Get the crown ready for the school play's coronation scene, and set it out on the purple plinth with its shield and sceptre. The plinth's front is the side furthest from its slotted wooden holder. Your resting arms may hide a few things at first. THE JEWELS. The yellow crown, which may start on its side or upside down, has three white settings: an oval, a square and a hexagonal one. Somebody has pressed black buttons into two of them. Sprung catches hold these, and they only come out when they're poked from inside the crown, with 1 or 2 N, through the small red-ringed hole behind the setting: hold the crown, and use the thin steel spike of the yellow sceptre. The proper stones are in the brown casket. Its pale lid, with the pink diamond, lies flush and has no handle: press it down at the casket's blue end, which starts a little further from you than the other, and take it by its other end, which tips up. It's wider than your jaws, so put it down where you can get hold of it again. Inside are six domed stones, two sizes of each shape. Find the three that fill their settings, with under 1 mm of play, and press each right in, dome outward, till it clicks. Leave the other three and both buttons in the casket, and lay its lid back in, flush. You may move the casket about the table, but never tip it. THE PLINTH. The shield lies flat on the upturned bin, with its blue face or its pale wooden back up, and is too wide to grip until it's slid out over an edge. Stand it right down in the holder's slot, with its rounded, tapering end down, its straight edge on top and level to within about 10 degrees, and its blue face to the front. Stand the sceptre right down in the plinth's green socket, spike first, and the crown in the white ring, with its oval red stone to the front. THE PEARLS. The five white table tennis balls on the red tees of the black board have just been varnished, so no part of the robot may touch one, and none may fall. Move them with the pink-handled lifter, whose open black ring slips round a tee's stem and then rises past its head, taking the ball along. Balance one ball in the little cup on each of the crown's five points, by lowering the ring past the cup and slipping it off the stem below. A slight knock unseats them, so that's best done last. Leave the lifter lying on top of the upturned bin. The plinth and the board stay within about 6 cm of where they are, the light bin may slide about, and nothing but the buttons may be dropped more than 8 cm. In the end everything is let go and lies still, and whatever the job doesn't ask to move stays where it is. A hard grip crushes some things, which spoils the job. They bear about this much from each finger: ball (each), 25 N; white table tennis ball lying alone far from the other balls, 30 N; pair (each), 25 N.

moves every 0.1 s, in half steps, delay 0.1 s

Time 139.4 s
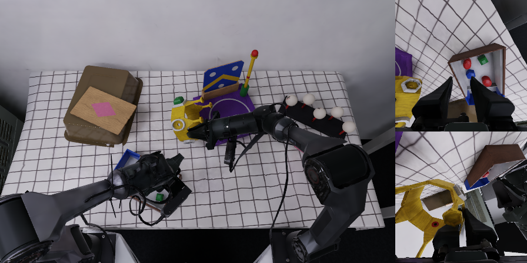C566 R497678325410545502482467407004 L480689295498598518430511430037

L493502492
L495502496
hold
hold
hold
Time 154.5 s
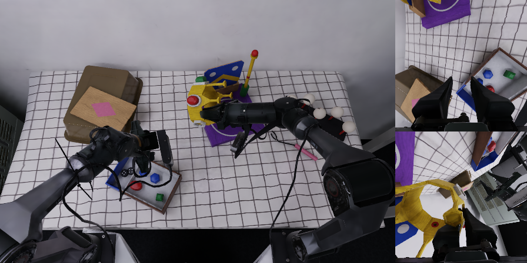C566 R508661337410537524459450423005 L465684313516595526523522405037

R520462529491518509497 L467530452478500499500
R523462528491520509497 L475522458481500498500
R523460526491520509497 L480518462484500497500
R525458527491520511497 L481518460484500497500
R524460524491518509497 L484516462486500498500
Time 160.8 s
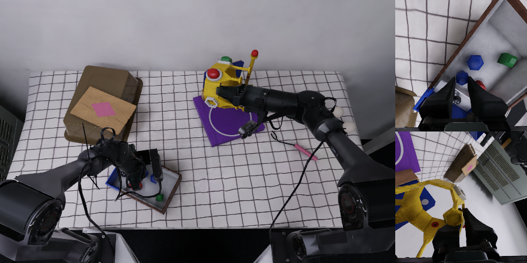C566 R517647344413529541450438439005 L459703303514599503521500402025

L512404503504504500490
L531414505513512495490
L549428509521518492490
L564446518527522488490
L573454528533522484490
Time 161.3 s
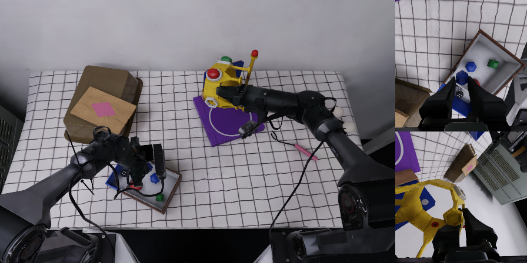C566 R517647344413529541450438439005 L468691304519598510511508401025

L577460539539520482490
L582462548543520478490
L558468537532514484490
L558468537532512482490
L562468537535512481490
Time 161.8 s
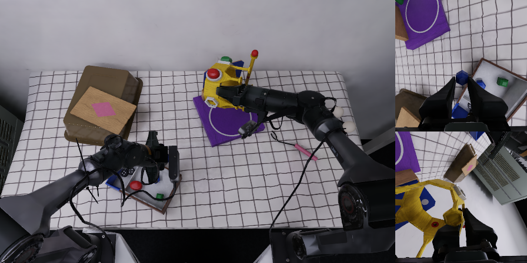C566 R517647344413529541450438439005 L482687311533590529501530405025

L571462543543512478490
L572460546545510479490
L567454546545508479490
L563450546545506479490
L555446543546506477490
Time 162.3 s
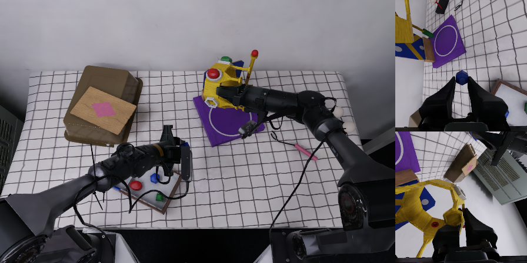C566 R517647344413529541450438439005 L495681319546574548500554416025

L552444541546504477490
L546440538547502478490
L543436537548500480490
L534434533548498480490
L529434528548498480490
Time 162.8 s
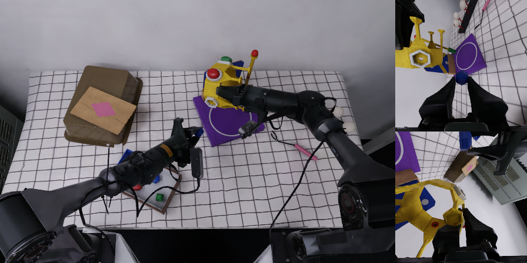C566 R517647344413529541450438439005 L505672326556549567507578437025

L522434523548496480490
L517432521548494480490
L509432515549494483490
L502432510549492485490
L499440506542492486490
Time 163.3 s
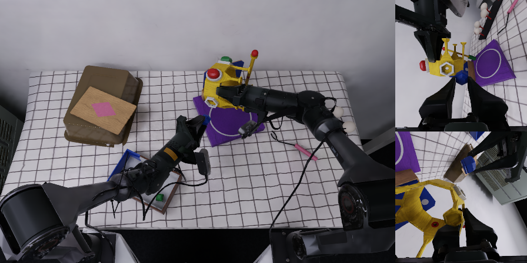C566 R517647344413529541450438439005 L508661330557516580518593469025

L497448503534494489490
L498464510521496492490
L501476513511498494490
L502484516506498496490
L502482514504498495490
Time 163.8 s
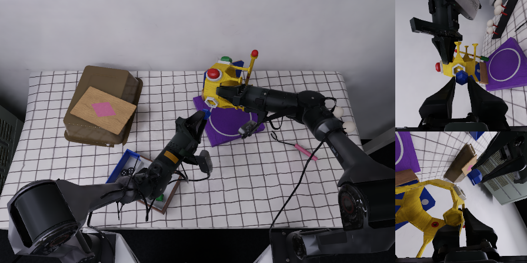C566 R517647344413529541450438439005 L508658331556507583520595478025

L505478518505500494490
L506478520505500494490
L507478523505500494490
L508478517505500494490
L506478511503502493490
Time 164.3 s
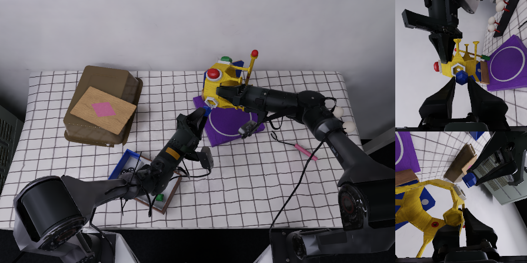C566 R517647344413529541450438439005 L508658334555507584520596479025

L504478506502502495490
L504478506502502495490
L505478504502502495490
L503478503502502495490
L504484502
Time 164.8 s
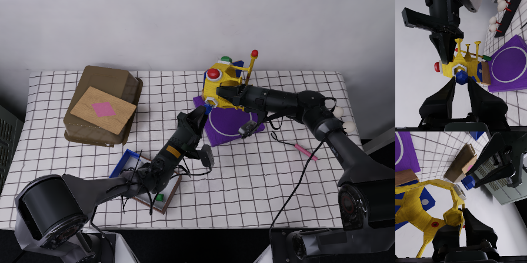C566 R517647344413529541450438439005 L509657335555505583521596480025

L502488501
L500490500
L498492499
L500494500
hold
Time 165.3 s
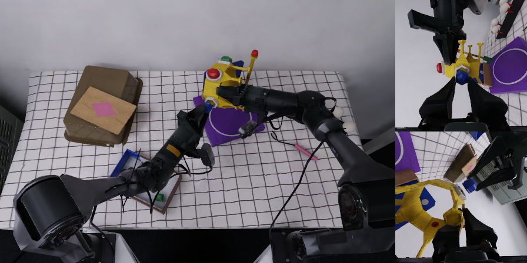C566 R517647344413529541450438439005 L509656335556504583522595480025

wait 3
L504502502
L510502502
L512504503
L507508503
L505512504
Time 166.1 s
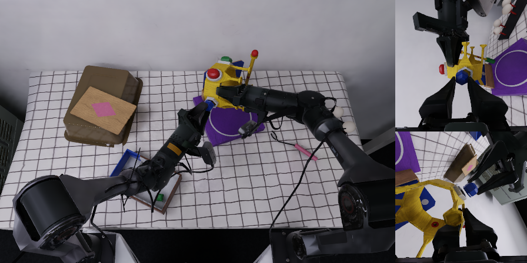C566 R517647344413529541450438439005 L510654336556502583524595481025

L504516506
L504516506
L504518506
L503516508
L504516506
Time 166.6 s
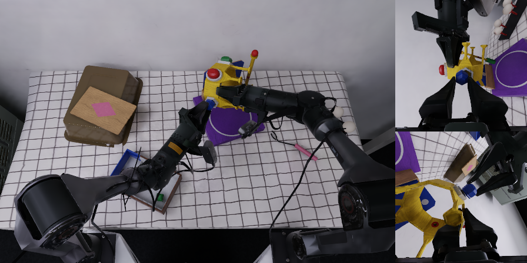C566 R517647344413529541450438439005 L510654337556503583524595481025

L504516506
L505516504
L503516503
L504516502
L504516502
L504514502
